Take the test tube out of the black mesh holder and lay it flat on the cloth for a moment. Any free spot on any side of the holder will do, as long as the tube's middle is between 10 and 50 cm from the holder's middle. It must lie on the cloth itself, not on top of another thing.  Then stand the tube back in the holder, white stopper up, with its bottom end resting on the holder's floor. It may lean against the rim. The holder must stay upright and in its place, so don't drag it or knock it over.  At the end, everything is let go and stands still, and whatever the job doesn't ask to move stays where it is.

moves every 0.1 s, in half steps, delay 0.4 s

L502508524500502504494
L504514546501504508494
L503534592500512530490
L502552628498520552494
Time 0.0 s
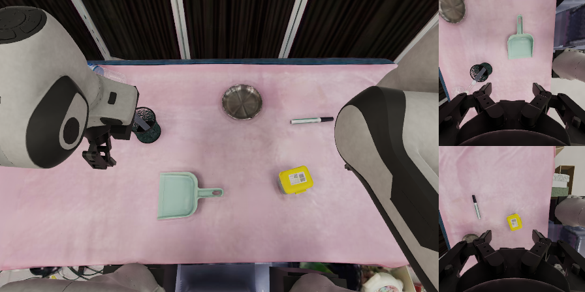C568 R566636309498600500495500400085e562551191 L442638311498600498493498400085e436552194

L503574654498526570490
L506592668496528577494
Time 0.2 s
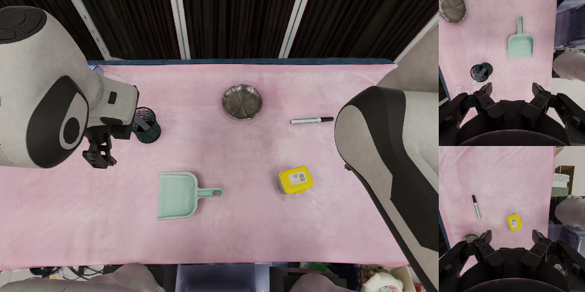C568 R566636309498600500495500400085e562551191 L442638312497600499493499400081e436551195

L498610667496528577490
L489622661496528575494
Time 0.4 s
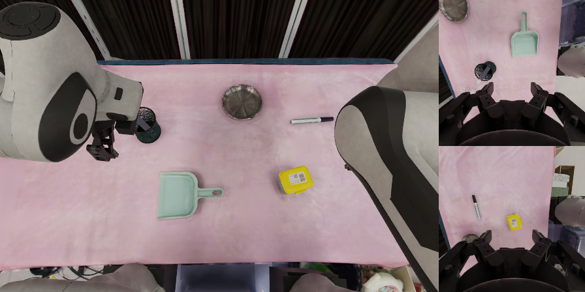C568 R566636309498600500495500400085e562551191 L442639317491600501490500401076e437549200

L475624636497524562490
L467624611498518552494
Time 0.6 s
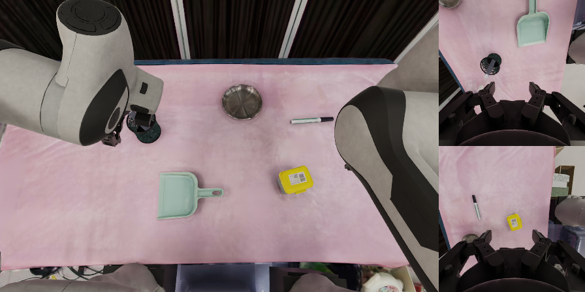C568 R566636309498600500495500400085e562551191 L441643327472596504483499402070e440546212

L462600575499508534490
L462574549500502520494
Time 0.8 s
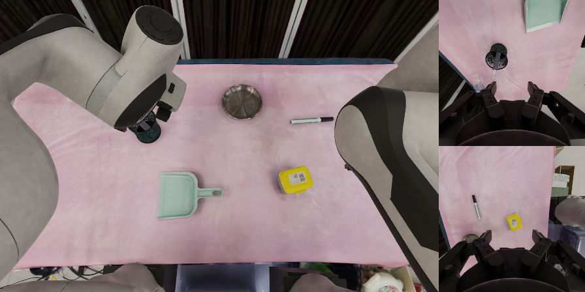C568 R566636309498600500495500400085e562551191 L441651340448585508473493404061e443544232

L472538530501498510500
L481510518501498508500
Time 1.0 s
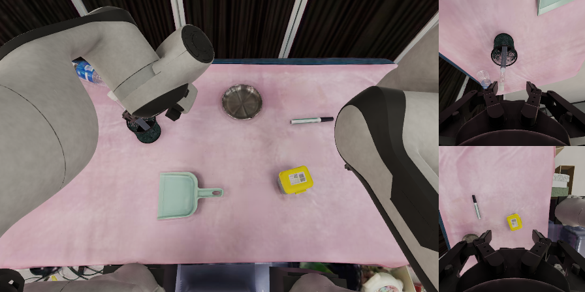C568 R566636309498600500495500400085e562551191 L439661349437577512467489406056e444546248

L487496511502498506500
L493492507502498506500
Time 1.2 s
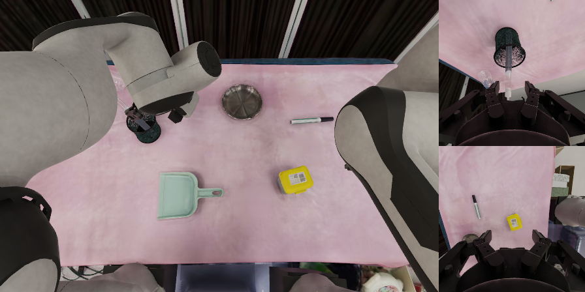C568 R566636309498600500495500400085e562551191 L437669353433573513466486407050e443548258

L492494503
L492496501
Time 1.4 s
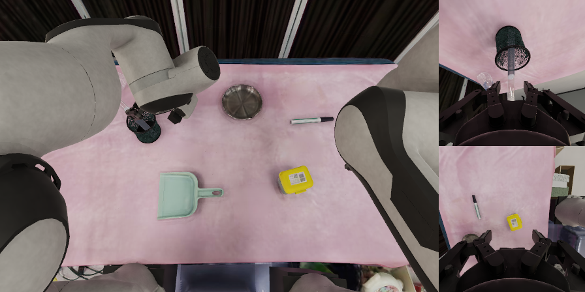C568 R566636309498600500495500400085e562551191 L436671354432572513467485407050e443549261

L492496499
L492498499
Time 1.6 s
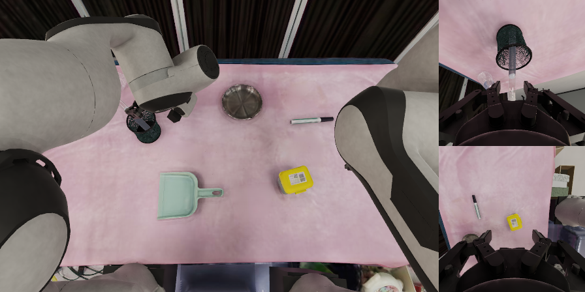C568 R566636309498600500495500400085e562551191 L435671355432572513467485407050e443549261

L492498499
L492498499
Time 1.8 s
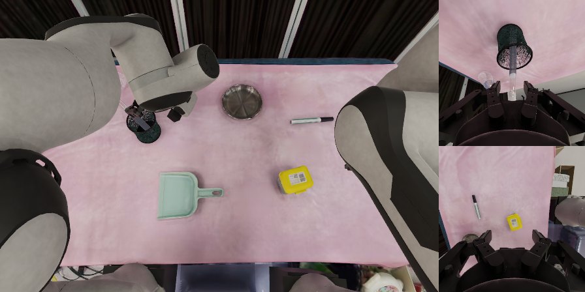C568 R566636309498600500495500400085e562551191 L435671355432572513467486407050e443549261

L492498499
L492498499
L494498500
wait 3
